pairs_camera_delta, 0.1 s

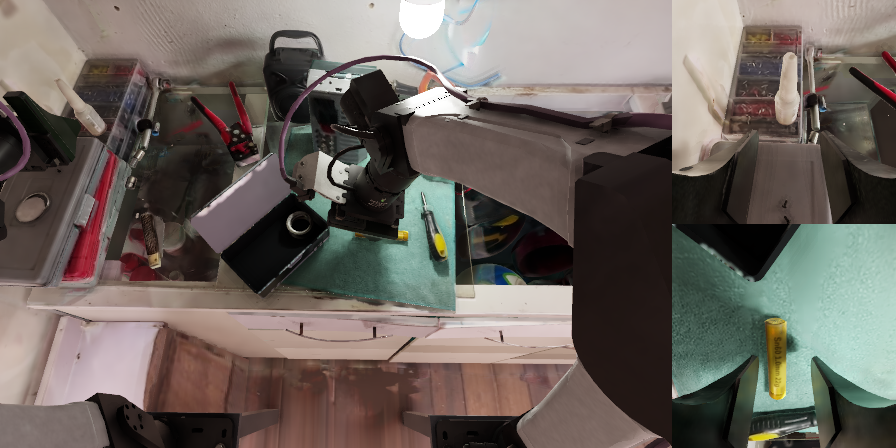R 58 -2 588, -29 37 88, 10 -90 41, 43. L -410 -144 535, 1 -78 63, 100 -1 -2, 51. Camera 567, -2 -43 -90

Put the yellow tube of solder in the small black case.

R: position x=+5 y=+12 z=+9 rotation rx=-1.1 ry=+0.7 rz=-0.2 grip=-1 | L: grip=-2
